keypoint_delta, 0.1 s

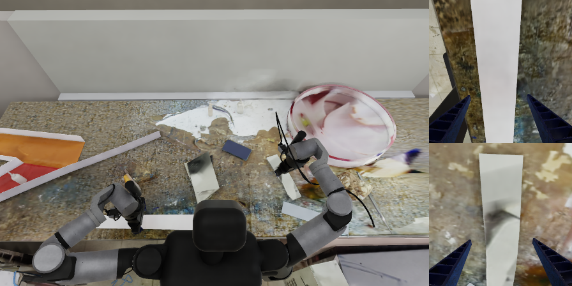R 372 1110 544, -6 99 16, 92 -1 39, 94. L -328 1119 304, 0 100 0, 0 0 100, 88. Camera 1160, 0 84 55, 100 0 0

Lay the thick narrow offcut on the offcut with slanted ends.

R500509501504500502496500498 L500500500500500505500500496
